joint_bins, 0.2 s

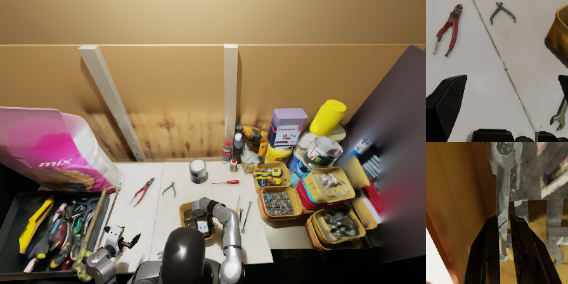R joints -98 -17 110 34 -6 -35 63, 272 -40 39, 1 -23 -97, -11 97 -23, 9. L joints 23 39 73 -46 -19 72 -79, 160 291 187, 76 -27 -59, -31 -95 4, 82. Camera -50 -61 1051, 66 0 -75, 3 -100 2

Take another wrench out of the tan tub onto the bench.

113 100 117 99 136 126 123 0 128 128 128 128 128 128 128 255
